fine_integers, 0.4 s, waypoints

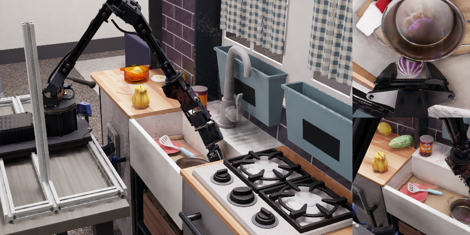R 335 -194 104, 27 -47 -84, 51 81 -29, 53. Camera -195 -1134 697, 37 83 -41, 91 -41 0
33507,-19379,10368,6537,26101,-5695,5273

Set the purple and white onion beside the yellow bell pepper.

33893,-20251,8533,6552,26196,-5684,5298
